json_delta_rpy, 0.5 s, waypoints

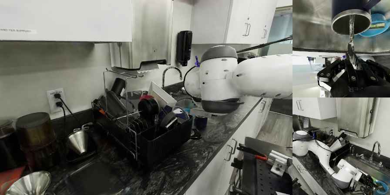R 478 -501 23, 12 -88 -47, 99 14 0, 18. Camera 251 562 442, 55 -77 -34, -82 -58 -1

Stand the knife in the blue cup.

{"arm": {"position": {"x": -3.4, "y": -4.5, "z": -2.1}, "rotation": {"roll": -1.3, "pitch": 0.4, "yaw": 0.4}, "grip": 0.00}}
